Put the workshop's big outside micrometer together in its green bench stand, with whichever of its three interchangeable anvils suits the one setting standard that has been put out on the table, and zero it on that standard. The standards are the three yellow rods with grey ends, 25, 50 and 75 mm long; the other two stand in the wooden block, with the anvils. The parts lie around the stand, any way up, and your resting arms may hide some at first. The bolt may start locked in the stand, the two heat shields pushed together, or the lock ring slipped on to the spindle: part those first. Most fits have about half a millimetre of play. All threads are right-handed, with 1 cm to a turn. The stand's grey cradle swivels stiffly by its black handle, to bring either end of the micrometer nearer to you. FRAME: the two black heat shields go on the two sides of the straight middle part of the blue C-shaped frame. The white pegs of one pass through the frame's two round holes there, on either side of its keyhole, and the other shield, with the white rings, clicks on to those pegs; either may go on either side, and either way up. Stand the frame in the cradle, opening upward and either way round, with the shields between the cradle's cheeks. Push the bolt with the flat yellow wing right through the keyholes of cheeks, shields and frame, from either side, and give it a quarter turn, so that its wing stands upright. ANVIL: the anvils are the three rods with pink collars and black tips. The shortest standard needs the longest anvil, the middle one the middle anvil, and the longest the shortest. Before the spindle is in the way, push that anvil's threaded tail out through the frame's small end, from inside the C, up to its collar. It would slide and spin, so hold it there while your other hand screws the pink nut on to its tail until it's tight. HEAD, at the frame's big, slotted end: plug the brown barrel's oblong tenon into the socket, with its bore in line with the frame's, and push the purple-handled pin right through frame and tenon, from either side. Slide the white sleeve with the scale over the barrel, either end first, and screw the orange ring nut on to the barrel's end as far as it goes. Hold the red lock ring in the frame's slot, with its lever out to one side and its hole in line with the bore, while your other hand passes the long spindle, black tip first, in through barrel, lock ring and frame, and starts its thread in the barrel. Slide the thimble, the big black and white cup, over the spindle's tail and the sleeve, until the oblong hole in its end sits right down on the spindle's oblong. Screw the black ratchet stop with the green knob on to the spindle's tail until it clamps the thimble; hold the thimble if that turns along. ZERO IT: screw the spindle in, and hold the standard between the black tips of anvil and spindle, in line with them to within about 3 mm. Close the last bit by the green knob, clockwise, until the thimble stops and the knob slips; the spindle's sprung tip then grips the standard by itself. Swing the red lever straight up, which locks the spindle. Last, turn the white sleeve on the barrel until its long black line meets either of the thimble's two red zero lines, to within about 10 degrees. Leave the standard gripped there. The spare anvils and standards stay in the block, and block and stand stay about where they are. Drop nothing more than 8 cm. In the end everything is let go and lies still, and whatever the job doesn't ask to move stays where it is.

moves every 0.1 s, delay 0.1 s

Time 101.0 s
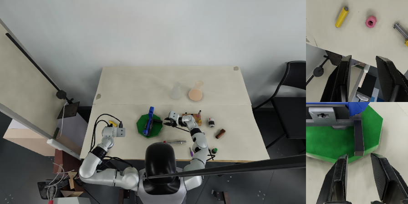C558 R512752376416550522526501597028e556714322 L428726348471589536496537407030e425684287

L486503494508511523500
L487503494508513522500
L488503494507515522500
L490504494506516522500
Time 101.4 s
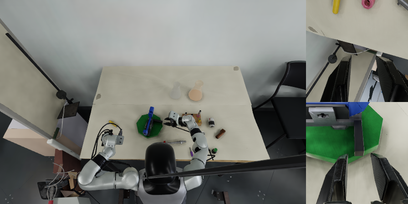C558 R512752376416550522526501597028e556714322 L422729344456577547477540412030e424688280

L491504494506517522500
L492504494505518521500
L493505494504519520500
L495505494503520519500
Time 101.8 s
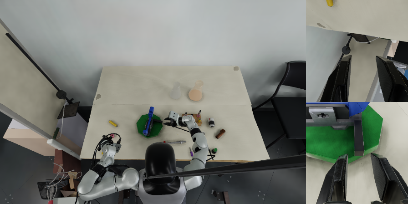C558 R512752376416550522526501597028e556714322 L418731340449563558453537420030e425690271

L496503495503521518500
L497496500506522517500
L500492505508524516500
L500494504507524514500
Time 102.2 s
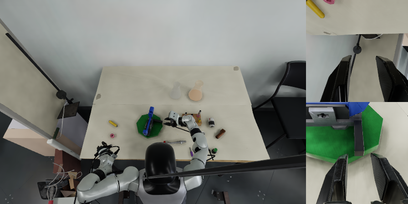C558 R512752376416550522526501597028e556714322 L415737335452556568431523432030e428682270

L498498501504523514500
L497502498501522513500
L497506494499522513500
L496512489495522512500
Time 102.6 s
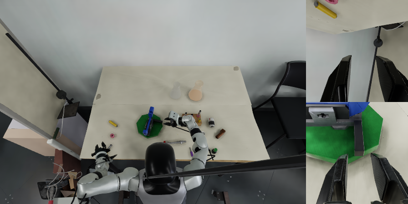C558 R512752376416550522526501597028e556714322 L414736335464546581412514454030e429678272

L496513488494522511500
L496514488493521511500
L496515487492521510500
L496515487491521510500
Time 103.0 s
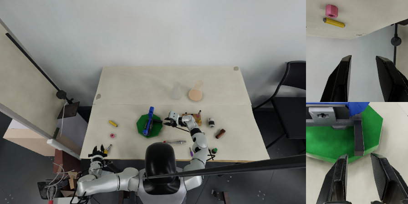C558 R512752376416550522526501597028e556714322 L413739333480546587403501477030e428679273

L495514486490521510500
L496514486488521509500
L496515486487520508500
L496515487487520508500
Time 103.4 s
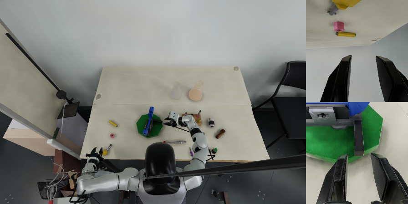C558 R512752376416550522526501597028e556714322 L413742331497552585401490503030e428680274

L496515488487520507500
L495514488486520507500
L495514488485519507500
L494513489484519507500
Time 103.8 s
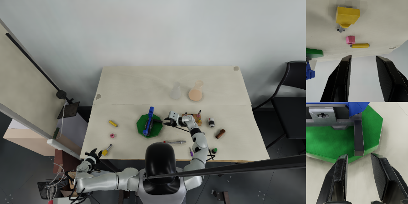C558 R512752376416550522526501597028e556714322 L413745329514563577405486529030e427682276

L494512490484518507500
L494511490483518506500
L494511491483517506500
L494511492483517506500
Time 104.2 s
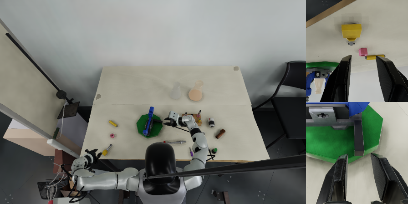C558 R512752376416550522526501597028e556714322 L413749327527575560415489552030e425684279

L494510492483516506500
L493499500486513506500
L492488508490509506500
L477488504494505506500
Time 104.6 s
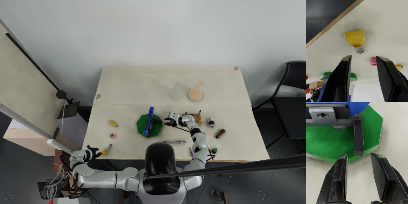C558 R512752376416550522526501597028e556714322 L413749328534584542428495569030e424687282

L464494495496502505500
L458497491498501505500
L469503484499500504500
L480508480499499504500
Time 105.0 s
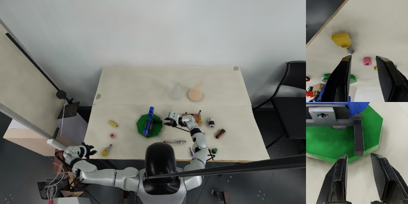C558 R512752376416550522526501597028e556714322 L405747329534586537431495573030e423692287

L490511479499499503500
L493511483499500503500
L495510484
L494508485498499503500
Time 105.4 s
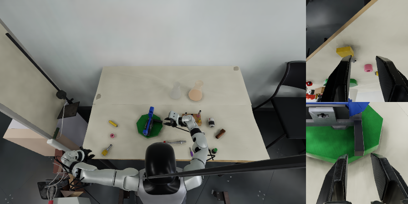C558 R512752376416550522526501597028e556714322 L403750324533587538432494573030e423694287

L495508486498499502500
L494507486498499502500
L493507486497500502500
L494507487497500502500
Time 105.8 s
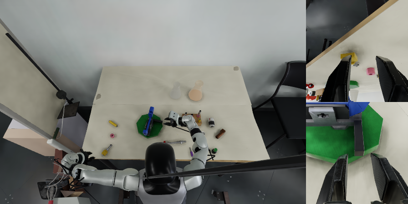C558 R512752376416550522526501597028e556714322 L403753322533586539432493573030e423694286

L493505488497499503500
L493503489497499503500
L494502490497499502500
L494502490497499502500
